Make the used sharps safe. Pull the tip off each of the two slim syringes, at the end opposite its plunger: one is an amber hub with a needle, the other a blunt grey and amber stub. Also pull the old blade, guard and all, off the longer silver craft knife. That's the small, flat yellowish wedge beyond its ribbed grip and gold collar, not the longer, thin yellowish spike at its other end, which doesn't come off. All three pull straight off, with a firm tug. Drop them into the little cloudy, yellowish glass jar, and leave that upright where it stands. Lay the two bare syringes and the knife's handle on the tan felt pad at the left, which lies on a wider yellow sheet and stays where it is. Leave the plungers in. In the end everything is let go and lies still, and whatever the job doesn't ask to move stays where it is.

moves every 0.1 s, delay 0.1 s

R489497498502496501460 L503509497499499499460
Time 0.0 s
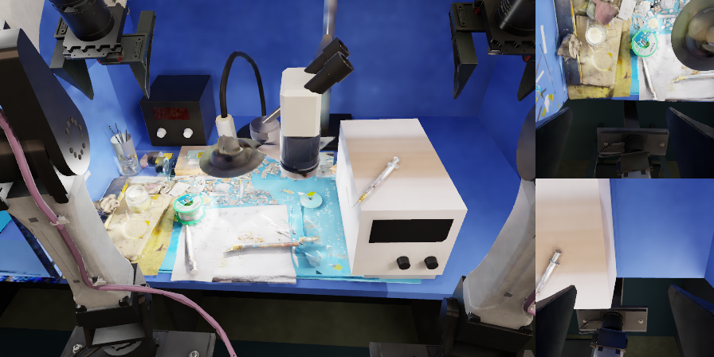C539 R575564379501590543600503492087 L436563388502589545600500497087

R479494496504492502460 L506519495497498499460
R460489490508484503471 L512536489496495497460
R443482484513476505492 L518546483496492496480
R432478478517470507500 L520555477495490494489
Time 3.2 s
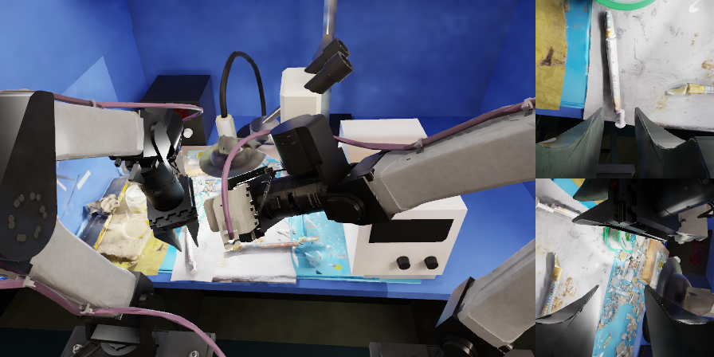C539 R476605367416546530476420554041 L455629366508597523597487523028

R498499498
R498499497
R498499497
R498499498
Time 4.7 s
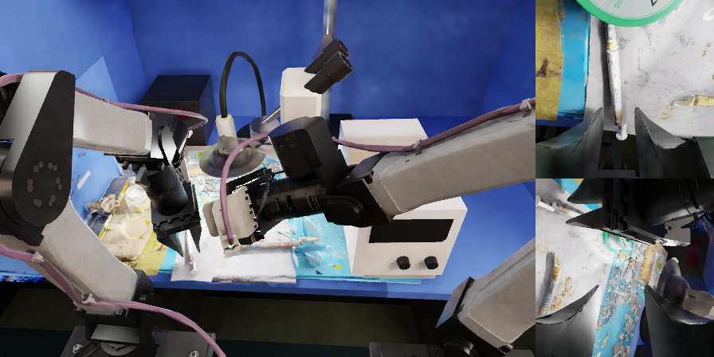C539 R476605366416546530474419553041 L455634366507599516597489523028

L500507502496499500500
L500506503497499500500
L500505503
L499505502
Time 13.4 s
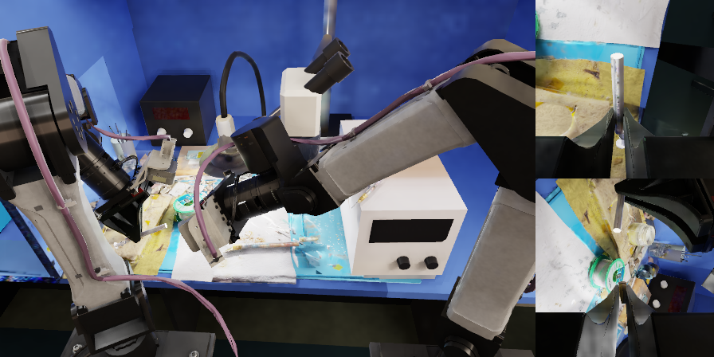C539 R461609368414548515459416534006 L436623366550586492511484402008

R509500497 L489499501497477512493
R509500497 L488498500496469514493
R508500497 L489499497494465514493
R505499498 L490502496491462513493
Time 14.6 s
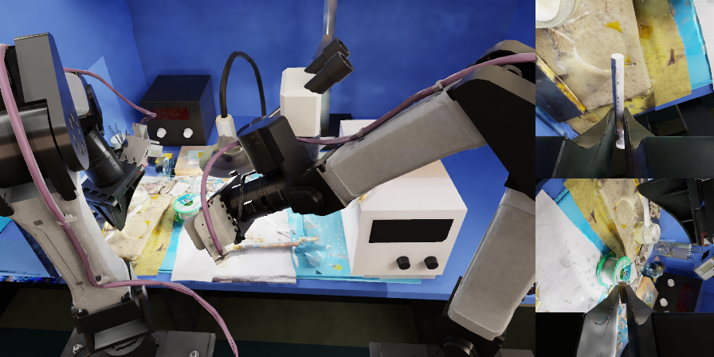C539 R463609367413548514461417541006 L423624375511598517592497460008

R471497513471523509495 L496525503492471503493
R473498513470524509495 L499528501489481501493
R474499512470524509495 L500523501491489501493
R478500511475520508495 L499513503495494502493
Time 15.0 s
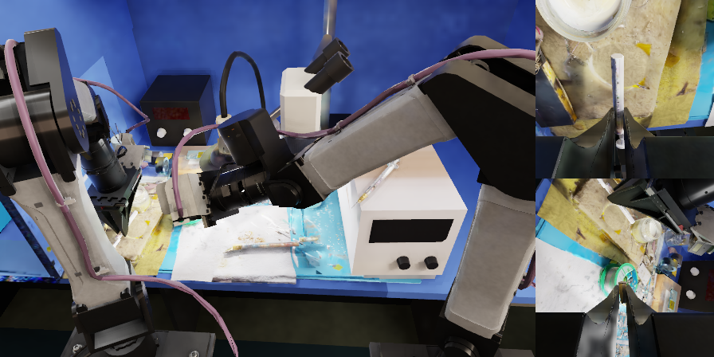C539 R456608371413545519478429567006 L422631376505599511599496486008

R482500509480517507495 L497507505498497503493
R487501506487512504495 L497503504499499503493
R489500504493508503495 L497501503500500503493
R489499503496505502495 L497500502500500503493
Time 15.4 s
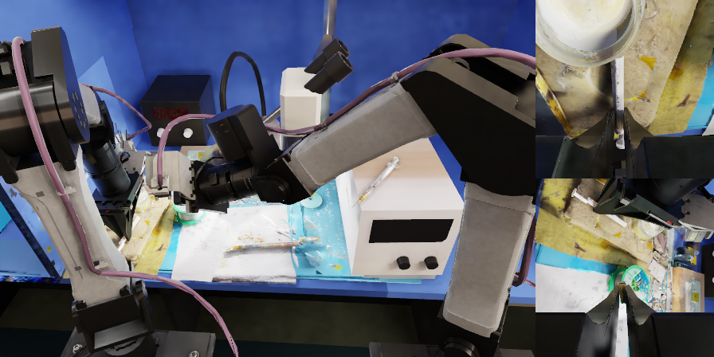C539 R453608373413544524492442581006 L423634377505600508599495490008

R490500502498503501495 L497499502500500503493
R489500502 L497499502500500503493
R490500502 L497499502500500503493
R492500502 L498500501
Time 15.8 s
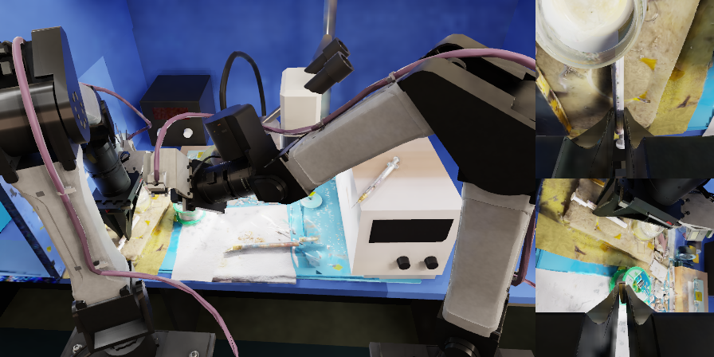C539 R452608373414544524494444582006 L422634377505600508599496490008

R496499502 L498500501
R498498502
hold
hold
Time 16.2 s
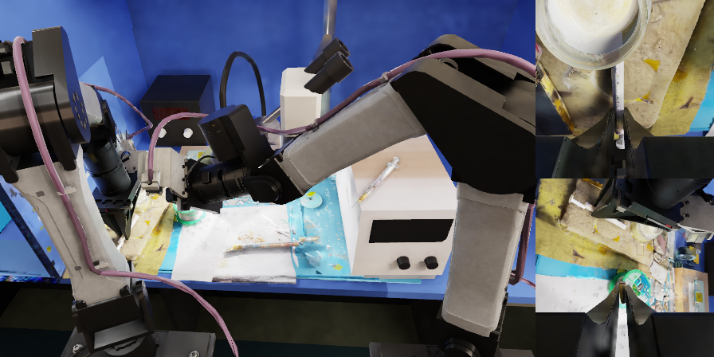C539 R451608374414544526496444583006 L422634377503600508600498490008

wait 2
L500501504
L499502507
L500501506
L500501502
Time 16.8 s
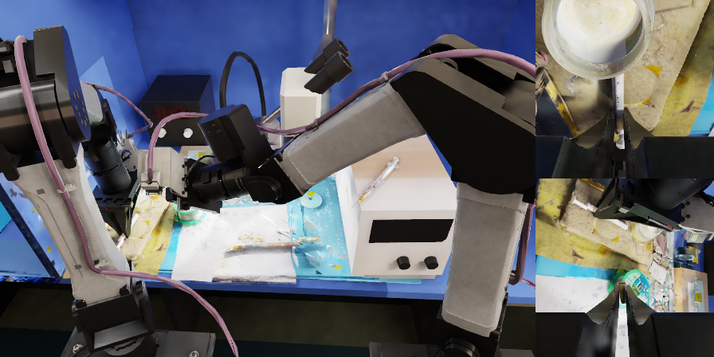C539 R451608374414544526496444583006 L422634379503600508600498490008

L501501500500500500514
L501501500500500500511
L501501499499500500508
hold
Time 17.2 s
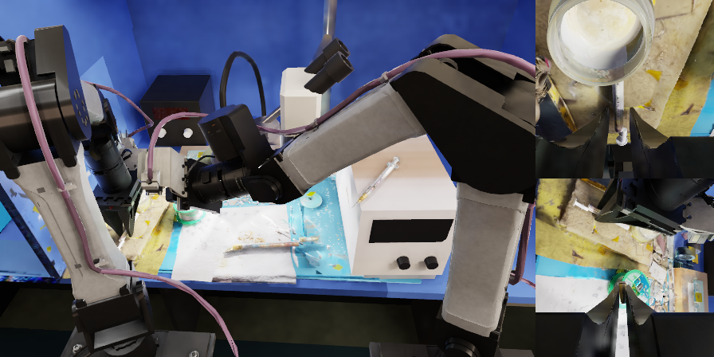C539 R451608374414544526496444583006 L422634379502600508600498490018

hold
hold
L500491499503500500500
L500483500506500501500
L499469489514501503510
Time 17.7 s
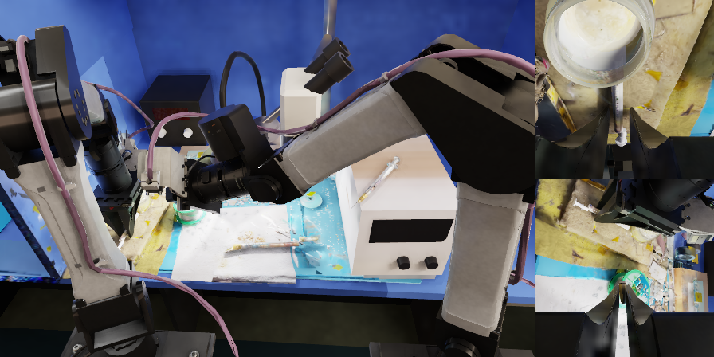C539 R451608374414544526496444583006 L422634379502600508600499490018

L497457478521502504510
L500468457525505504506
L501485444526507504500
R492501505497503499495 L505512444527507504500
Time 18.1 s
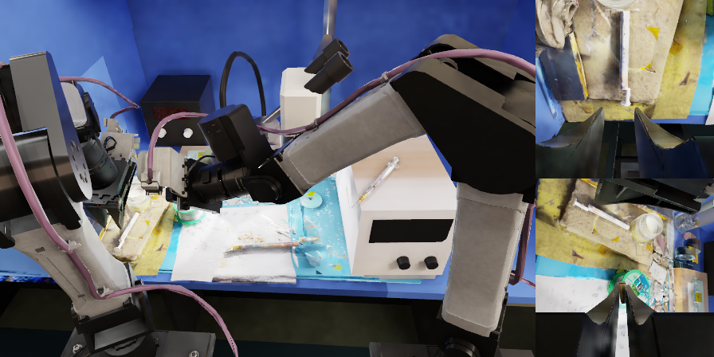C539 R451608374414544526496444583006 L420622371495595532599508492028

R484502511493506499495 L506527453531507506500
R470506523485512497495 L501529467524505497500
R461510533479517495495 L495524479518505489500
R456514542476521496495 L499514487509517484500
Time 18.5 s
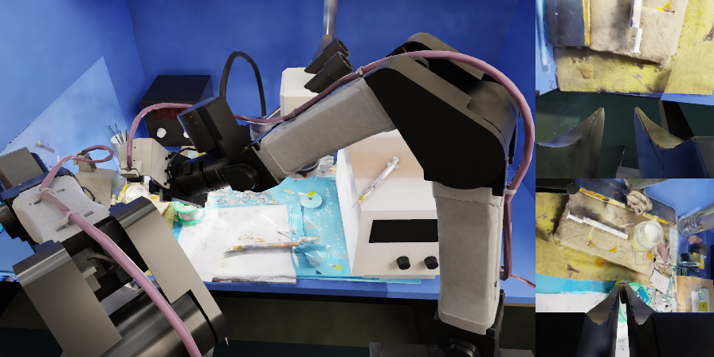C539 R443609378417549525498451587006 L417627355488582557599514501028

R455517546476522497495 L509509488503529485500
R459517548476522498495 L506497497505532492500
R463516549477522500495 L494489505510528502500
R475516540482518502495 L494491507510519505500
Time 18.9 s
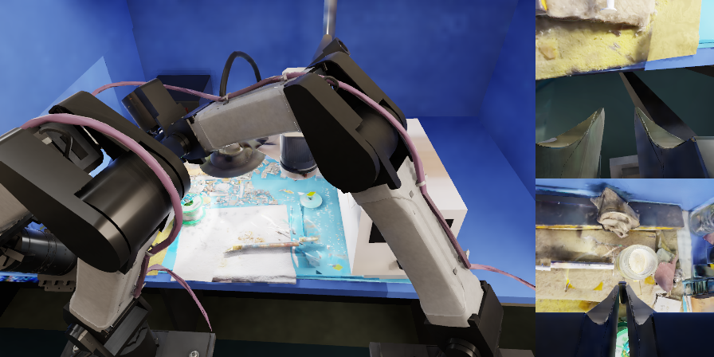C539 R425615391425561526511474596006 L419632348518583553598489484028

R488519533486516502495 L496494507509511505500
R501519521490512500495 L498495506507506503500
R504517514494508499495 L499495505506503501500
R507511509496506498495 L500495505505501501500
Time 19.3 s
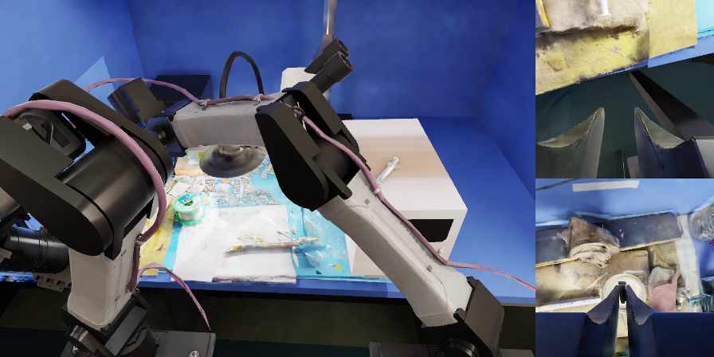C539 R418620399427563526523486596006 L418631348521582554596494472028

R508507509497505499495 L500496505505500500500
R508505509498504499495 L500496504504500500500
R508505509499504499495 L500497503
R508505509499504499495 L500498501
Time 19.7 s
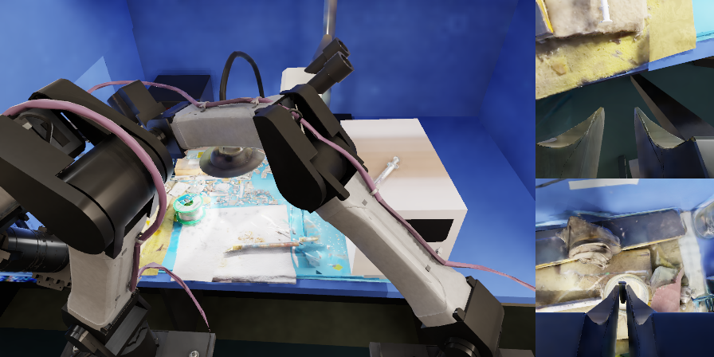C539 R418621399428564526524488596006 L418630349522580556596494471028

R508505509499504499495
R507505508499504499495
R506505506499503499495
R504505503
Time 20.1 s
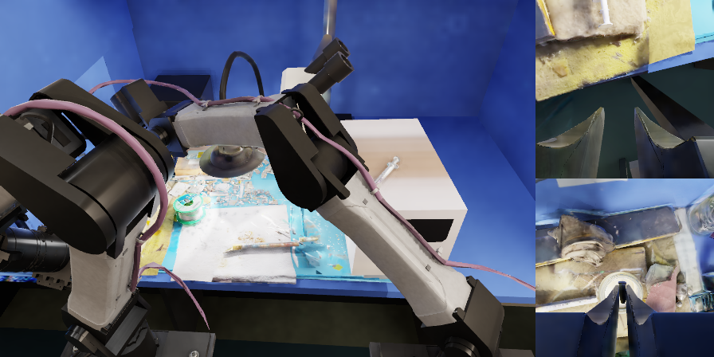C539 R419621400428564528526488596006 L418630350522579557596495471028

R502505500
R501505499
R501505498
R501505498
R501504498
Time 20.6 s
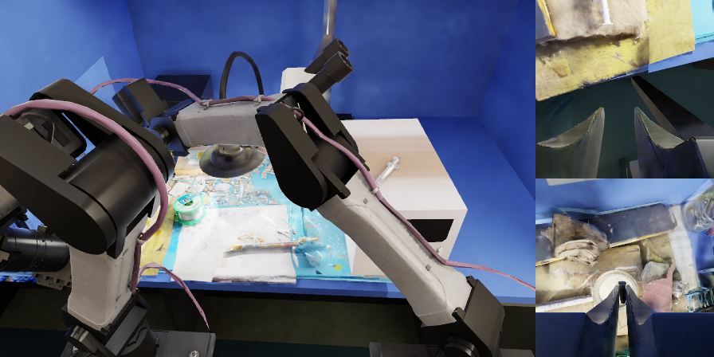C539 R420621401429564529528488595006 L418630350522579557596495471028

R500503499
R500502499
hold
hold
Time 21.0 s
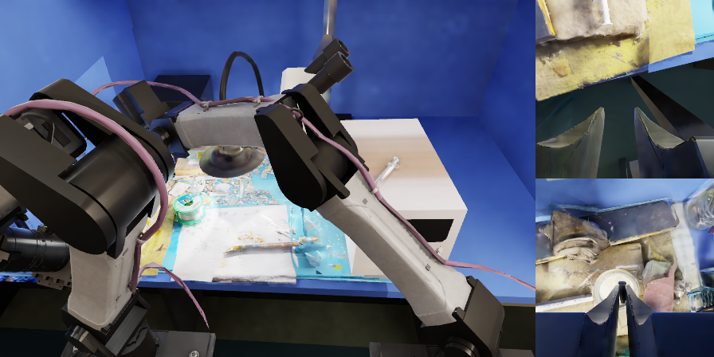C539 R420622401429565528528488595006 L418630350522579557596495471028

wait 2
R500499499500499500514
R500500499500499500509
R500500499500500500506
hold
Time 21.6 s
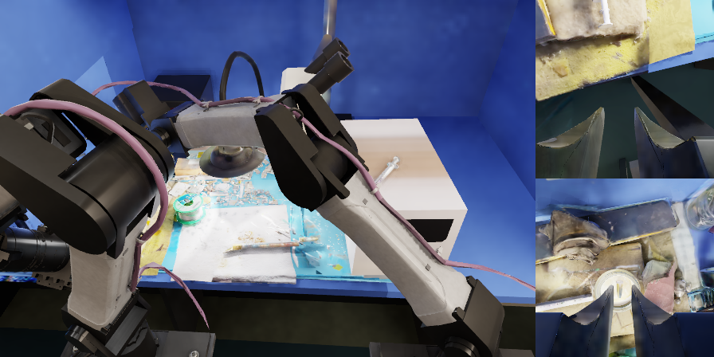C539 R420622401429565528528488595016 L418630350522579557596495471028

hold
hold
hold
R502491499501503501500
R504484498502507502500
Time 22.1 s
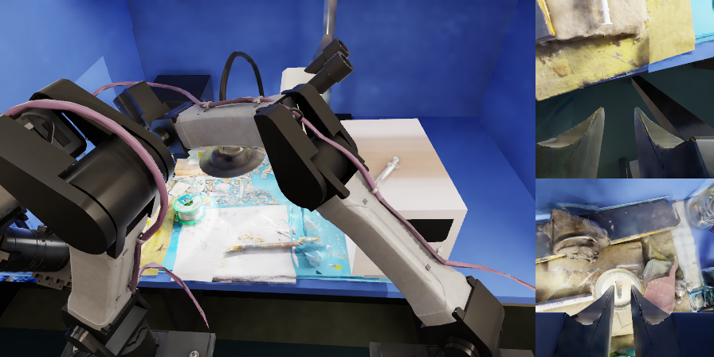C539 R420623401429565528528489595015 L418630350522579557596495471028

R514481493503518504526
R523478489504528506526
R533482482502536509518
R537487482502540512514
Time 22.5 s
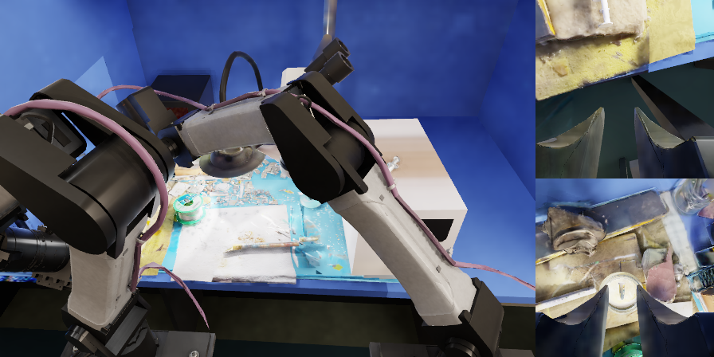C539 R425621399431559542543487589026 L418630350522579557596495471028

R541488481500540517514
R542489481500540520514
R542492477499538524514 L498497499499502506500
R541492475499536527514 L496493498499503511500
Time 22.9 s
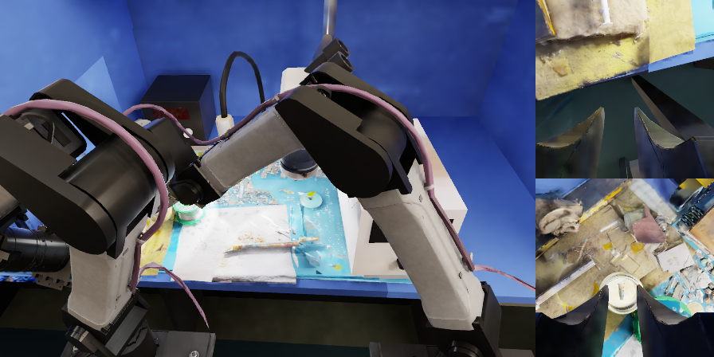C539 R437620392443547567574495567026 L418630350521579557596496471028

R538494466498533531514 L496486499498508520500
R536494459498530534514 L498483499496513526500
R535498449498524534514 L506484506497519528500
R536504444497519531513 L512488510498522527500
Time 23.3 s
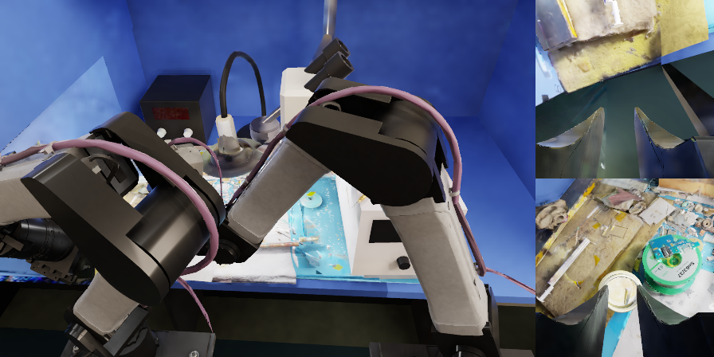C539 R448622379452531583588522543033 L416623350506582557590520462028

R536501443497514529500 L528502515500527519500
R534494444498511529500 L541516518499531511500
R533491446498508527500 L555527518497533501500
R534493447497505524500 L561529517495533496500
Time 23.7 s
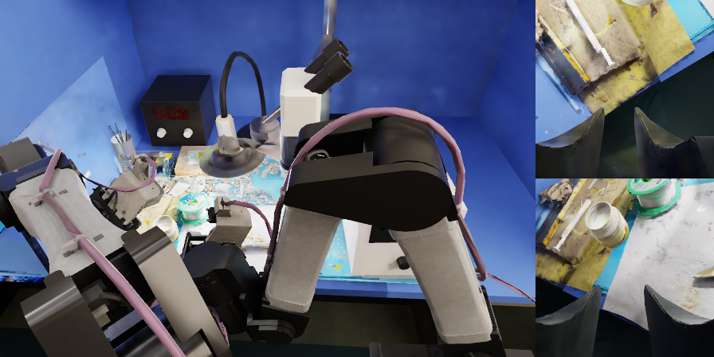C539 R459627357453520586582547534041 L426620358507581559564542435028

R528494459497503518500 L565525514493530493500
R523496470498502513500 L568522512491528491500
R513496486499503508500 L569517509490523491500
R507498495499503504500 L569512507489520492500
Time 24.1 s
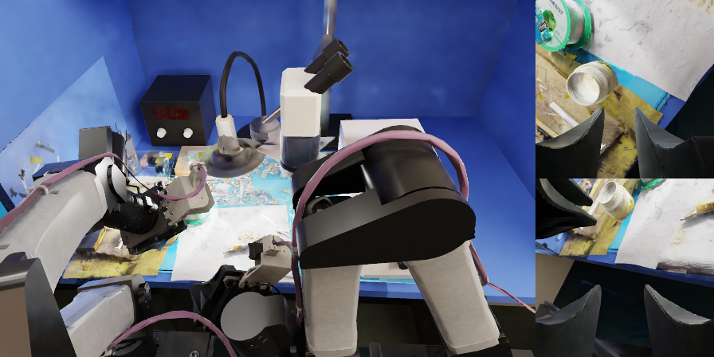C539 R468626343449513585571562533041 L448624366534580549533538414028

R502498499500503502500 L569505506490516494500
R501497499 L568498509492513495500
R500498498 L567499506492509495500
R500498498 L565503501491508496500
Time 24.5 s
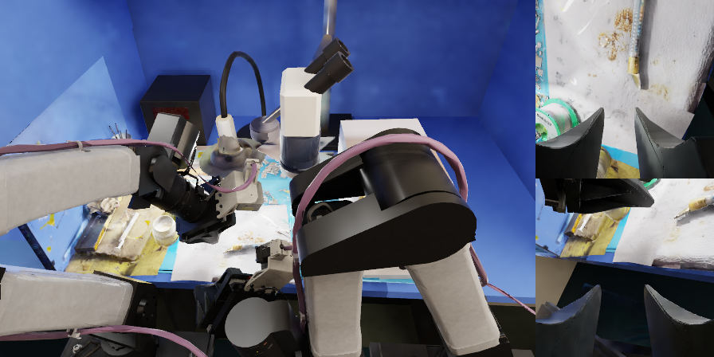C539 R469626343451512586571563532041 L472625369549581531512529405028

R499498498 L549509497491504499500
L534511497492502501500
L517509497495499502500
R498499500 L509505499
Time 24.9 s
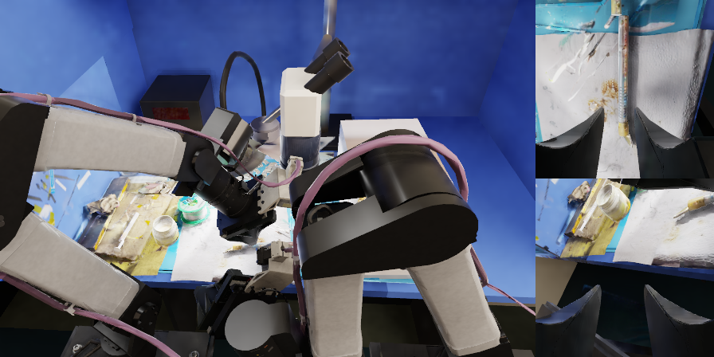C539 R469626342452512587571563531041 L488628369552583519505519402028

R498499500 L505502500
R498499500 L504501501
R498499500 L504501501
R498499500 L504501501
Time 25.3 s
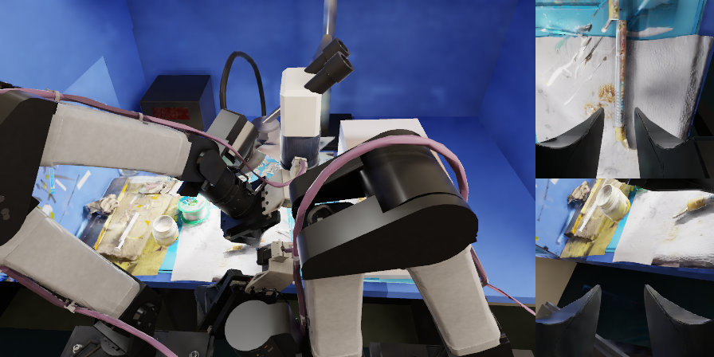C539 R469626342452512587571563531041 L488628369551584519506518402028

R498499500 L503501500
hold
hold
hold
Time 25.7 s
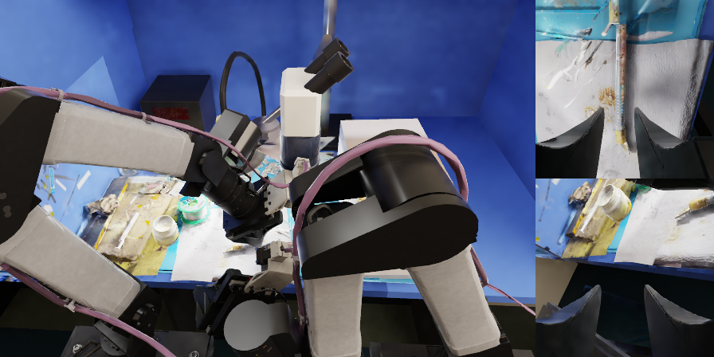C539 R469626342452511587571563531041 L489629369551584519506519402028

hold
L497493499502498498538
L494485498504496497538
L478484493503485497521
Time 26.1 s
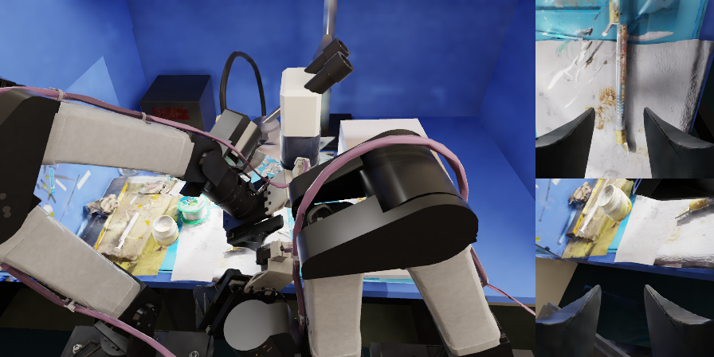C539 R469626342452511587571563531041 L489628369552583520507520402055

L462489486500475499500
L451501486496467500500
L446509491495462501500
L446509500495460500500
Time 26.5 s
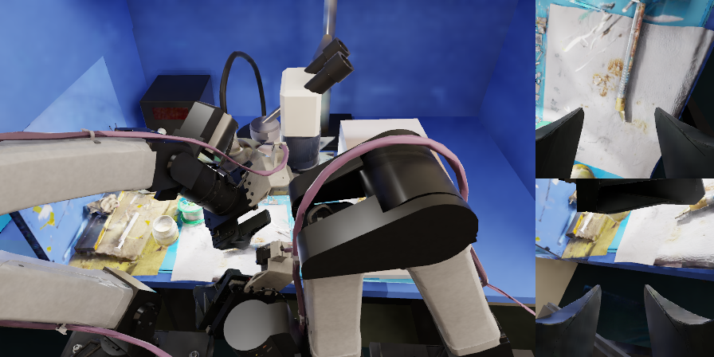C539 R469626342452511587571563531041 L481621367549580535529523407066

L447507505495459498500
L449503512497459496500
L450502513497460495500
L450501513497461494500
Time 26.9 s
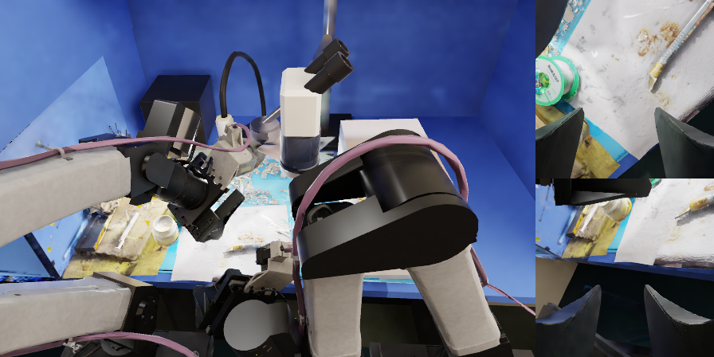C539 R469626342452511587571563531041 L465619372533579552566520428066

L451498515497461493500
L453498516497463492500
L455496518497465492500
L467505512494474493500
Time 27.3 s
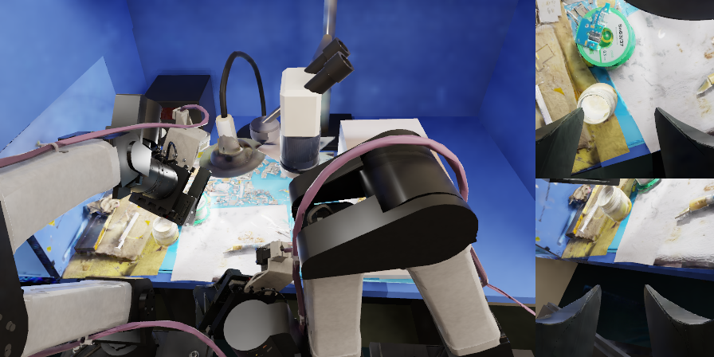C539 R469626342452511587571563531041 L449618378515579560591513461066

L478511507493482495500
L489509502495490497500
L493502501498494499500
L494497501501497500500
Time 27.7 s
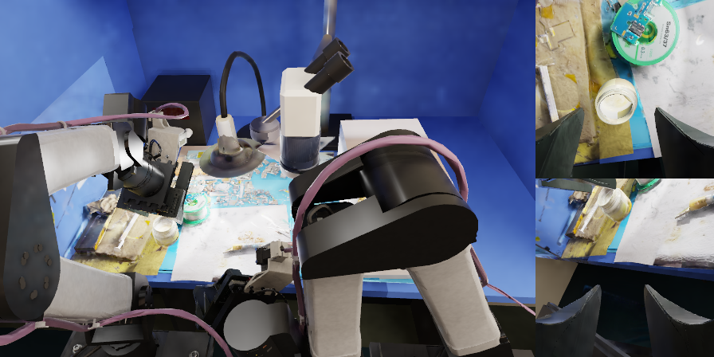C539 R469626342452511587571563531041 L443622379508583555597506477066

L494497501
L495499500
L495498500
L496499500
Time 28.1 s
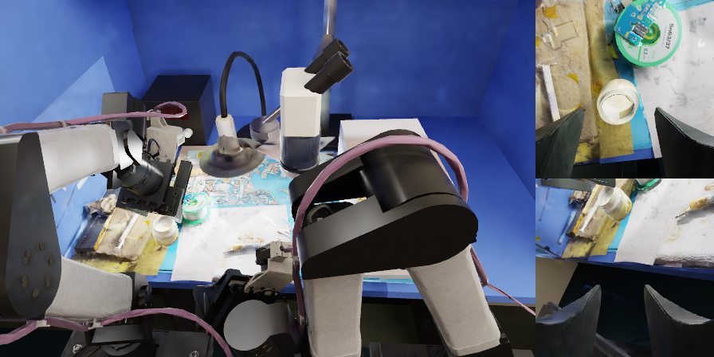C539 R469626342451511587571563531041 L443622380508583555597506478066

L498499500
L499499500
hold
hold
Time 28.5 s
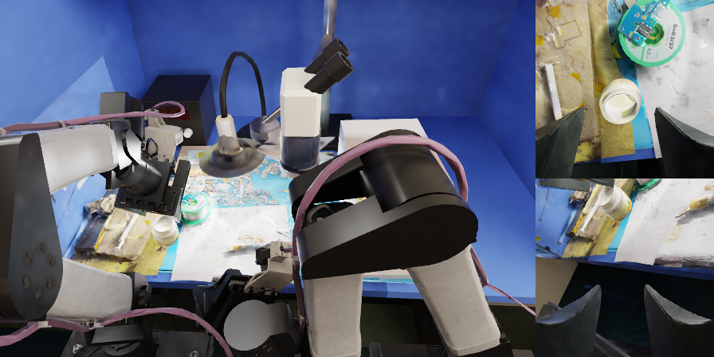C539 R469626342451511587571563531041 L442622380507583556598506479066

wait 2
L499505499494500500500
L499509498489499499500
L499518498484500499500
L499526497483500499500
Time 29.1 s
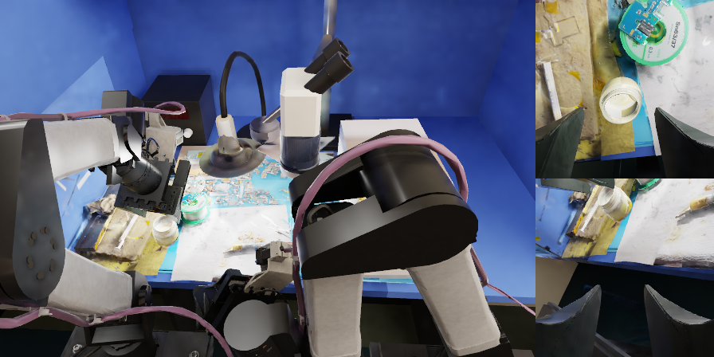C539 R469626342451511587571563531041 L442623380507586550598504479066

L499525497489500499500
L499522497494500499500
L500515498
L502517492496501499500
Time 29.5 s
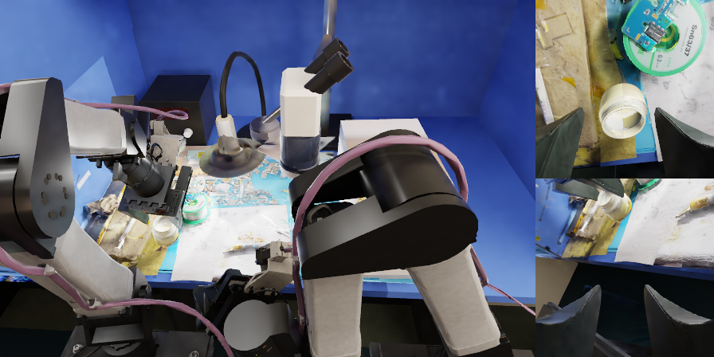C539 R469626342451511587571563531041 L441628381507590543598502480066

L502516488494501499500
L503515488494501499500
L502513488495501499474
L502512489495501499474
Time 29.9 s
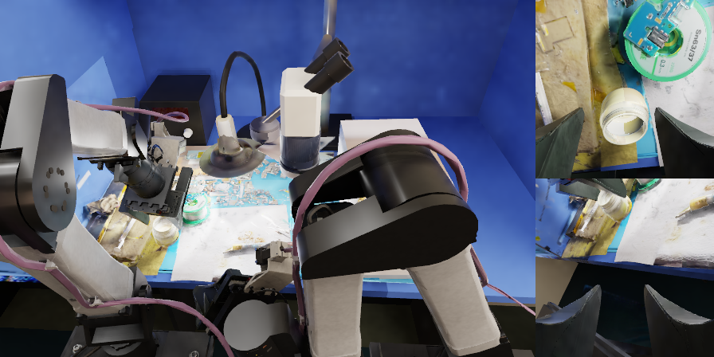C539 R469626342451511587571563531041 L441630382507590543598502480060

L502512489495501499486
L503512489495501499494
L503512489495501499494
L503512489495501499494
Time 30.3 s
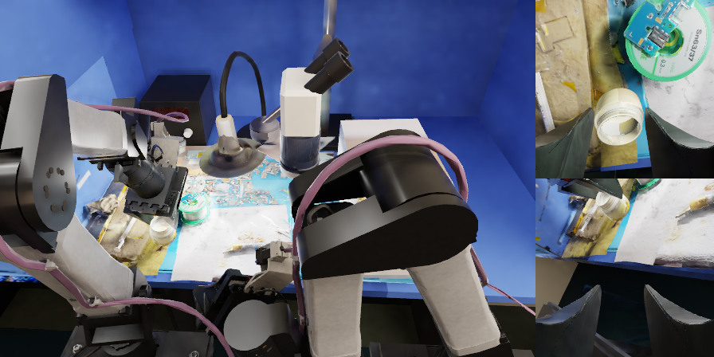C539 R469626342451511587571563531041 L441630382507590543598502480047

L503508489495501499504
L503504489495501499500
L501492492495501499500
L499481495496501500500
L490476512
L482471531505501500500
L477477538505501500500
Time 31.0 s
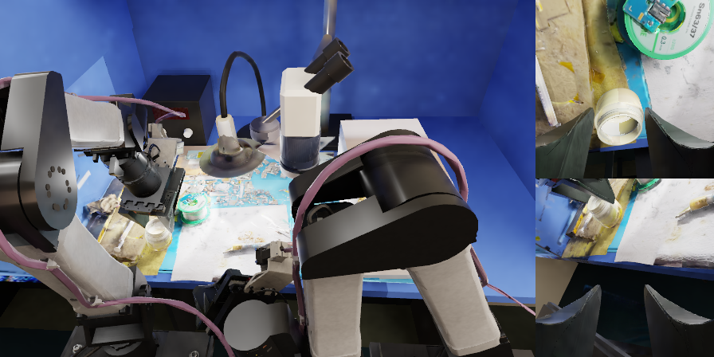C539 R469626342451511587571563531041 L439627379507593536598500481047

L477486535503502499500
L477491535502503499500
L477492536502504499500
L478494536503504499500
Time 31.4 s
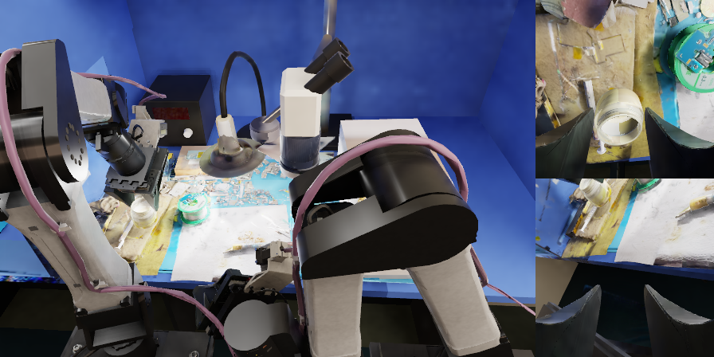C539 R469626342451511587571563531041 L430624390506593537598501482047

L478497535503504499500
L484504528503503499500
L490508522503503499500
L497507514503503499500
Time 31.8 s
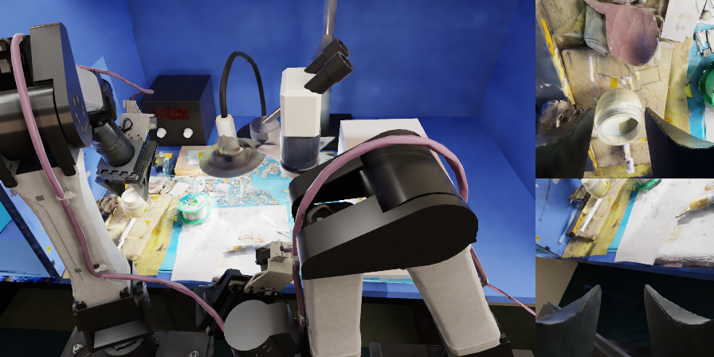C539 R469626342451511587571563531041 L423626398506593537598501481047

L499507510502502499500
L499505506
L500504503
L500504502
